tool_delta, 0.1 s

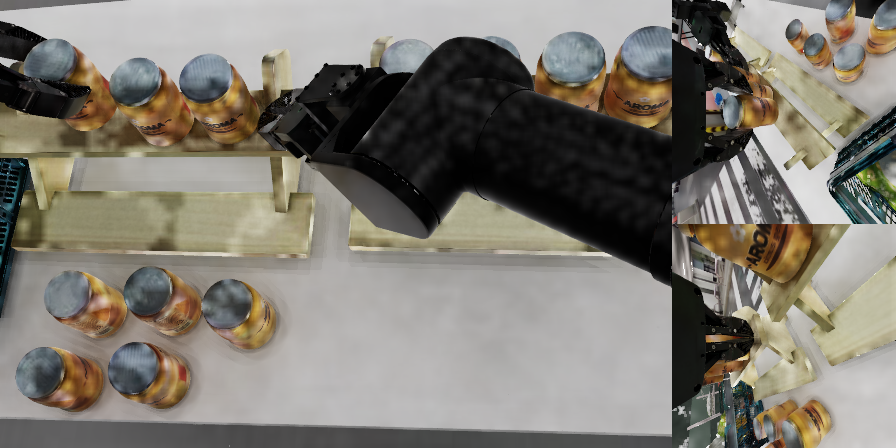R -200 701 403, -56 69 46, -63 0 -78, 0. L -407 619 431, 40 87 31, -61 0 79, 65. Camera 853, -18 92 36, 98 19 0

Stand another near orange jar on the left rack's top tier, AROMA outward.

R512503502499503500500 L508500517501500502488
